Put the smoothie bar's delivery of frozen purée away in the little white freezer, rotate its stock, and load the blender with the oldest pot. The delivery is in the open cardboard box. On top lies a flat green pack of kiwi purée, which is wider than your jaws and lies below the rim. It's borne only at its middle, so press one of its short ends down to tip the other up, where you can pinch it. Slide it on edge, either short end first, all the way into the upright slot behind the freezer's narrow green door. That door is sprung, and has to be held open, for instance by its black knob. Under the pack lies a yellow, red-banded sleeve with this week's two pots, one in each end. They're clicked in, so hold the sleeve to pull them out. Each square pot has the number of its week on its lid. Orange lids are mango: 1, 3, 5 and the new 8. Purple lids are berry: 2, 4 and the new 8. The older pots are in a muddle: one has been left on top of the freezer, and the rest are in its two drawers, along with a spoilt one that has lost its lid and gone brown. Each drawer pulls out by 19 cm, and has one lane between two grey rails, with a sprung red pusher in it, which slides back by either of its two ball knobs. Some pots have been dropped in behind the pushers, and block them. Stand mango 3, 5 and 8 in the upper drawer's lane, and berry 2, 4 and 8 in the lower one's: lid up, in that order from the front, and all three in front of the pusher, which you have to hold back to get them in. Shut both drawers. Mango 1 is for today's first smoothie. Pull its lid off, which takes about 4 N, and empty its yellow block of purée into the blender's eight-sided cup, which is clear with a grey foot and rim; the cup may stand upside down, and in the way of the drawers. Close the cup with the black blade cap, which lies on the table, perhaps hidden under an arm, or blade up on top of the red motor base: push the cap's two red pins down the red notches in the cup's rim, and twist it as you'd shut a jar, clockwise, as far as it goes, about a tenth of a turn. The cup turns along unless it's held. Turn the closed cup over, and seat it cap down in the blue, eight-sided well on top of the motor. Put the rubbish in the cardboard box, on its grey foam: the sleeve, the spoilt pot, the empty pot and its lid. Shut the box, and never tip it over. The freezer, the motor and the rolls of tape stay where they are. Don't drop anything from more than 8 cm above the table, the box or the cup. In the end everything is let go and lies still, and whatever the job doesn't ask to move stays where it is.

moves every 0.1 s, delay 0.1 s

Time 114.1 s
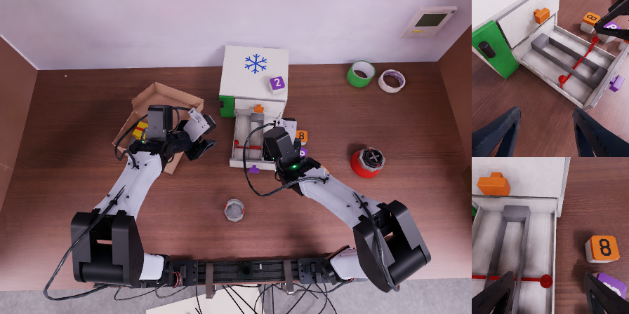C569 R534702346504567574600501494065 L483691341566562543555498417048

R469486536510503499505
R470487537510503499505
R475489532509503499500
R481494530507503499500
R487498527505502499500
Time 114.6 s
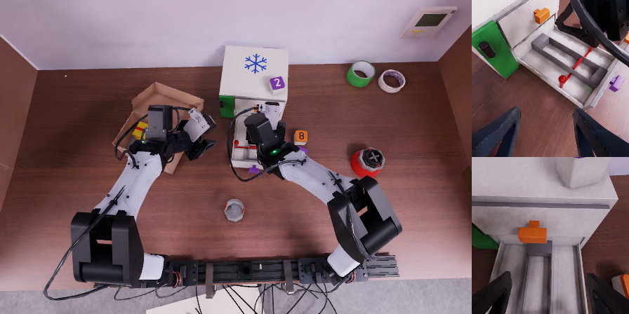C569 R524699360506559581600501493069 L483691341566562543555498417048

R490501526505502500500
R494500519504501499500
R497501517503501499500
R498501516
R499501517
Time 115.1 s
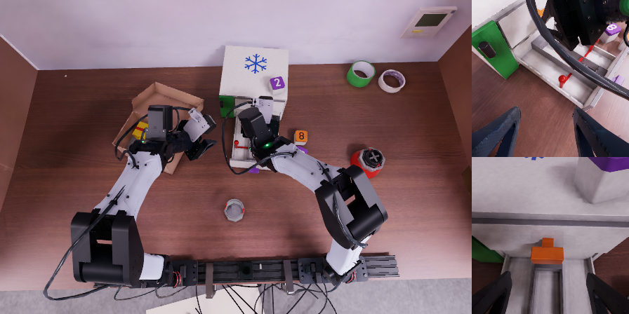C569 R521700366506557582600500493069 L483691341566562543555498417048

R499503516
R499502515
R498502515
R498502515
R497501512
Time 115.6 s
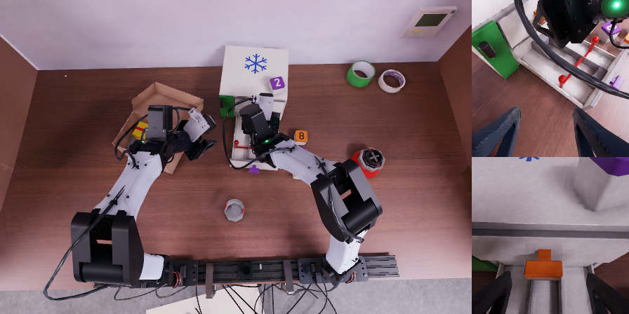C569 R522701370507556583600500492069 L483691341566562543555498417048

R496500510
R495499508
R495499508
R496499507
R496499507
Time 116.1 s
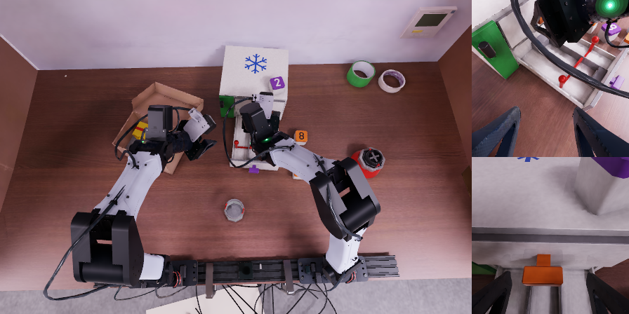C569 R522702371507556583600499492069 L483691341566562543555498417048

R497499505
R498500503
hold
hold
hold
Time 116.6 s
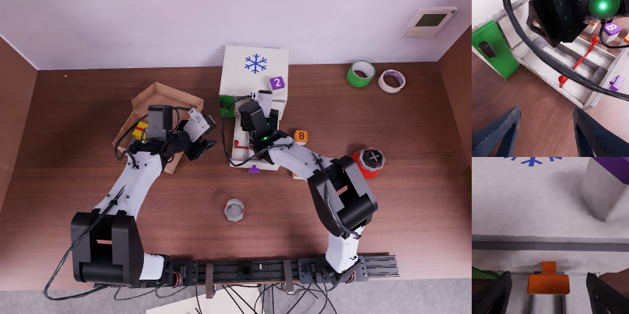C569 R521702372507555583600500492069 L483691341566562543555498417048

hold
R500500500500500500460
R500500500500500500460
R500500500500500500466
R501500500500501500483
R501500500500501500484
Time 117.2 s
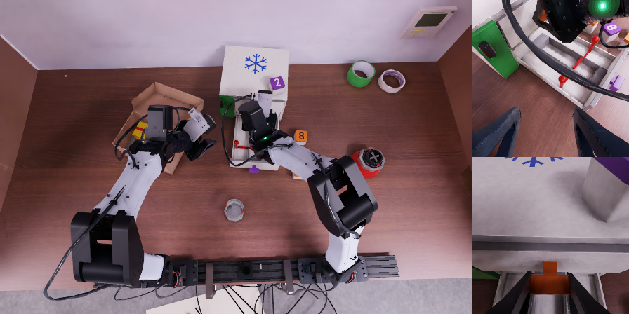C569 R520702372506555583600500492032 L483691341566562543555498417048

R501500500500501500484
R498500490
R495500480
R497501466
R496501452
R496501453
R496501452499500500490
R496502449
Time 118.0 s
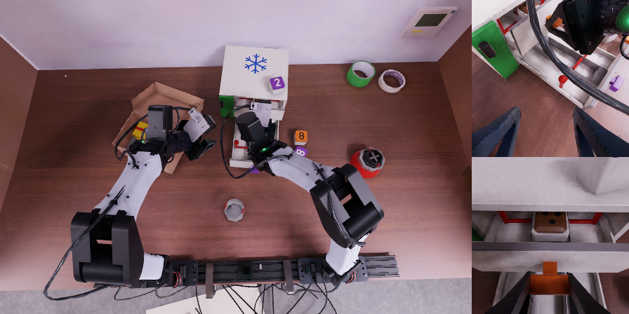C569 R520702363508554584600500491032 L483691341566562543555498417048

R497502450
R496502449
R496502448
R497502451
R497502450
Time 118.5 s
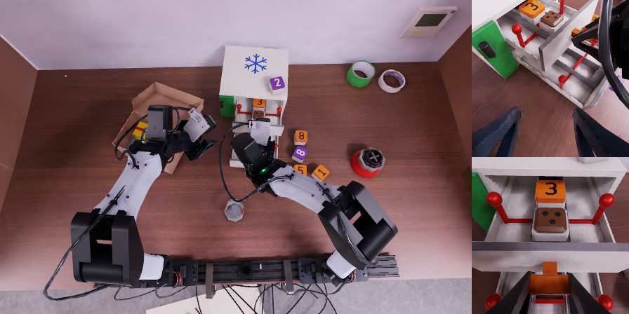C569 R518702348508554584600500491032 L483691341566562543555498417048

R496502450
R497502451
R498502464
R499502469
R499502470499499500490
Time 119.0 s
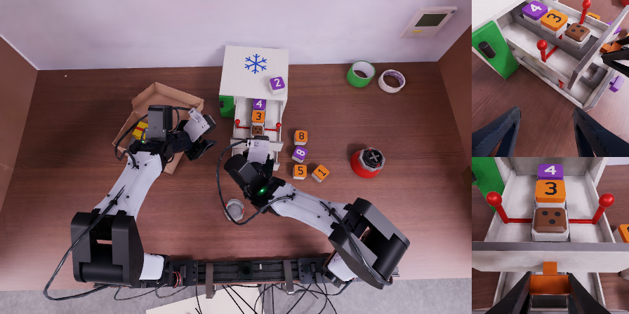C569 R517702335508554583600500490032 L483691341566562543555498417048

R499502469
R500502472
R500502475
R501502476
R501502477
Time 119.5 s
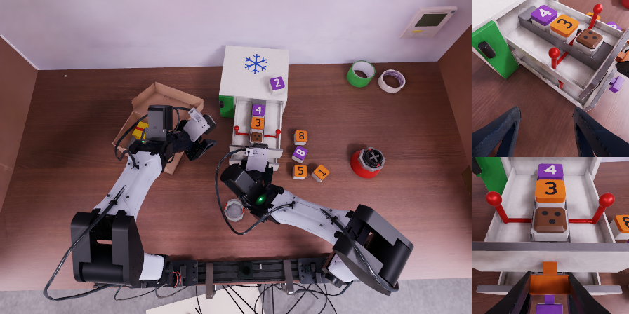C569 R516702329508555583599500490032 L483691341566562543555498417048

R501502478
R501502478
R501502481
R502502483
R502502486
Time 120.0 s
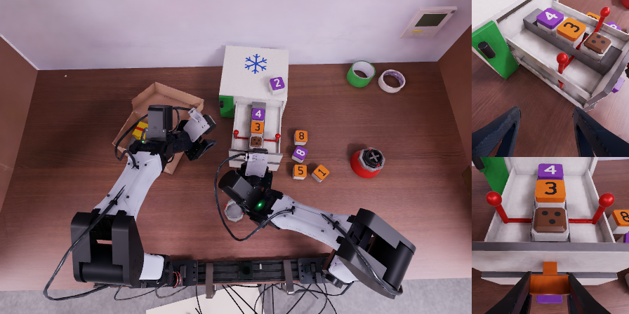C569 R515702326508555583599500490032 L483691341566562543555498417048

R502502486
R502502487
R502502487
R502502489
R503502493
R503502495
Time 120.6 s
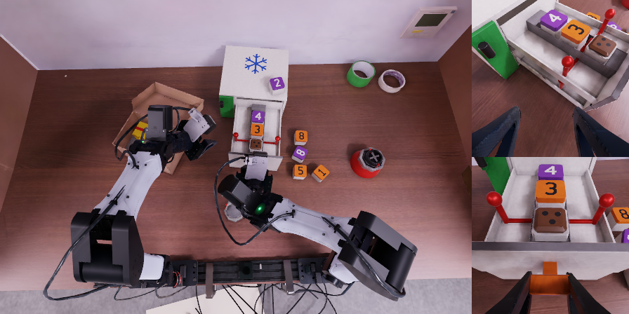C569 R515702324508554584600500490032 L483691341566562543555498417048

R502502496
R502502496
R502502496498499500519
R502502496499499500519
R502501497499499500513
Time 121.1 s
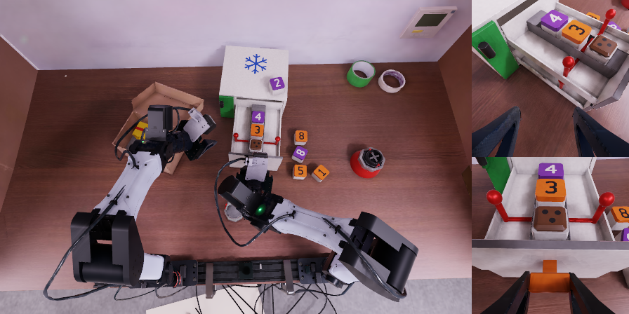C569 R515702323508555583600500491043 L483691341566562543555498417048

R502500501
R502499502
R502499502
R503484500 L506496500498495501510
R504469498499501500500 L512493500496490502510
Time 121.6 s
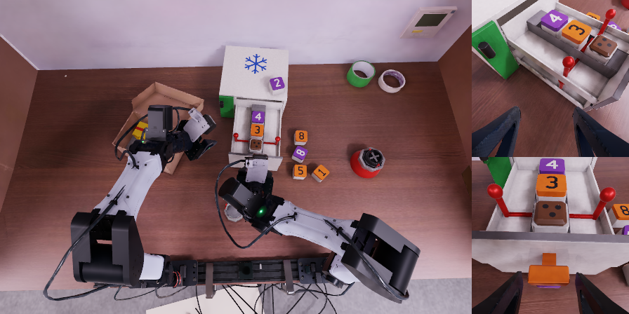C569 R516702321507556583600499492049 L483691341566562543556498417051

R501460499 L514490500496487502506
R507453507500501504509 L513488502495483503514
R515455512498501504509 L512489504495480503514
R518460514496500504505 L511490505495480503507
R522468516494498503500 L512489506495478503500
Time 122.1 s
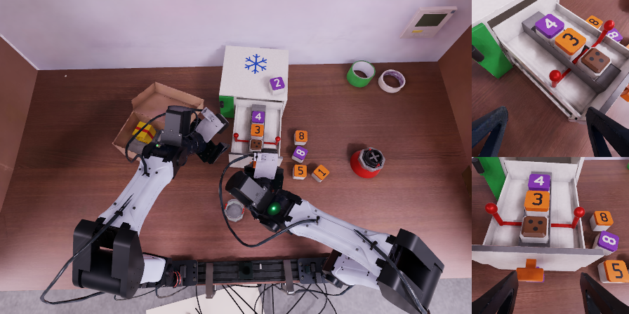C569 R522690320508561579600498491058 L491689339558567546565495424072

R526476516492496502500 L514488508496477504500
R524481515492495501500 L514488508496478503500
R524485515492493502500 L514490508497478503500
R526490516492492502500 L514494509496477503500
R528492515491493501500 L515498508495478504500
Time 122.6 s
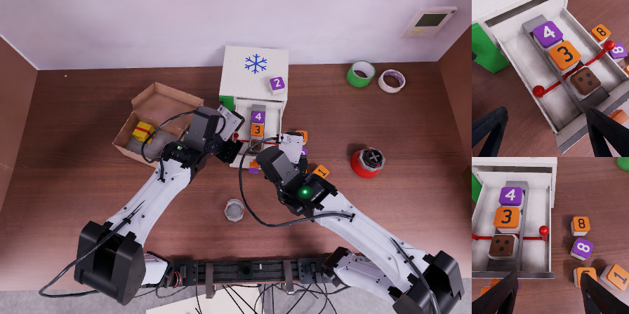C569 R536684325508569572600499490058 L500686338546572551579494438072

R528496514491492501500 L516502509495477504500
R528497516491491501500 L516503509495476504500
R526496516492491501500 L515502508496477504500
R523502516491490502500 L513502509496477504500
R522510516490490502500 L512503509496477504500
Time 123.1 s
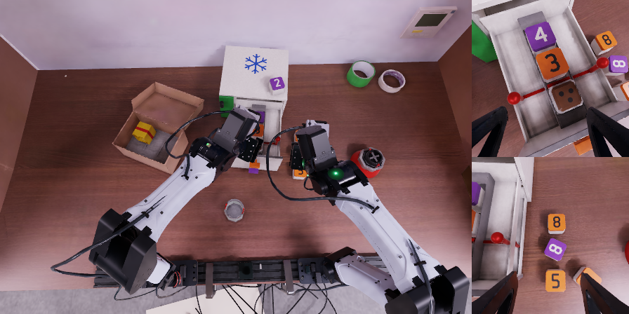C569 R553686330506578562600499492058 L510687337531579553590494456072

R522517515489490501500 L512504509497478504500
R510512511492491501500 L513508509497477504500
R500503509497492501500 L513510508497476504500
R495496508499494501500 L510516509498479504500
R496495509500496501500 L506518510500483503500
